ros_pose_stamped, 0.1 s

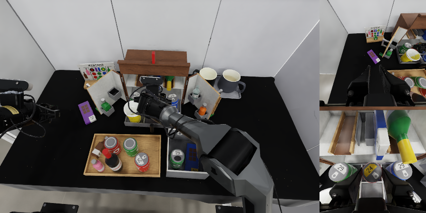R 445 -19 89, 68 -4 -73, -6 -100 0, 50. L 296 297 222, 68 -2 -73, -3 -100 0, 23. Camera 21 -49 638, 57 1 -82, 2 -100 0
right_pose: {position: {x: 0.4448, y: -0.0189, z: 0.0890}, orientation: {x: 0.929, y: -0.029, z: 0.368, w: 0.011}}
right_gripper: {position: 0.0498}
left_pose: {position: {x: 0.2956, y: 0.2969, z: 0.2223}, orientation: {x: 0.930, y: -0.015, z: 0.366, w: 0.004}}
left_gripper: {position: 0.0229}

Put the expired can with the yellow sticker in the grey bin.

right_pose: {position: {x: 0.4413, y: -0.0157, z: 0.0921}, orientation: {x: 0.928, y: -0.021, z: 0.371, w: 0.009}}
right_gripper: {position: 0.0454}
left_pose: {position: {x: 0.2956, y: 0.2969, z: 0.2221}, orientation: {x: 0.931, y: -0.015, z: 0.366, w: 0.004}}
left_gripper: {position: 0.0239}
